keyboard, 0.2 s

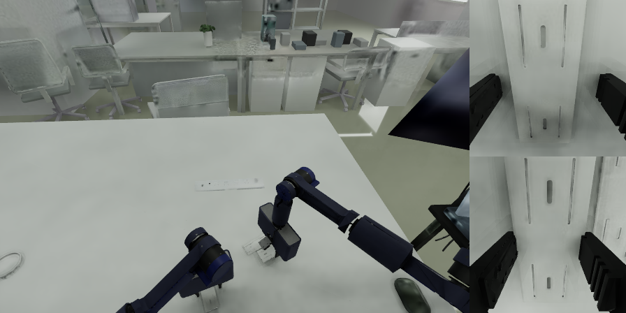R 123 711 370, -1 100 -1, -47 0 88, 38. L -83 727 256, 1 100 1, 94 -1 34, 60. Base. Camera 742, 0 64 76, 100 1 0

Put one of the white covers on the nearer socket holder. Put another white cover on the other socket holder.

R> x13 L> f2 x36
